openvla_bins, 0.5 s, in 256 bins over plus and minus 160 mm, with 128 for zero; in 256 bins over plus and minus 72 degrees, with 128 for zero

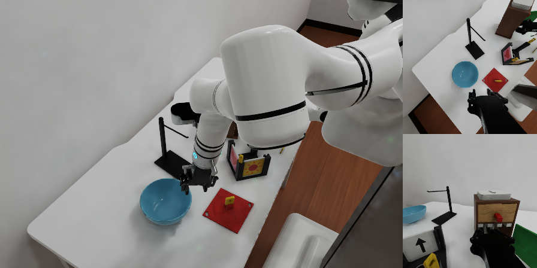R 120 -54 1131, -95 8 31, 18 -67 72, 15. L -13 137 754, -15 60 78, 96 -10 26, 43. Camera 799, 1 -73 -68

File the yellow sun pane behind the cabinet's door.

161 119 100 131 138 119 64 128 128 128 128 128 128 182
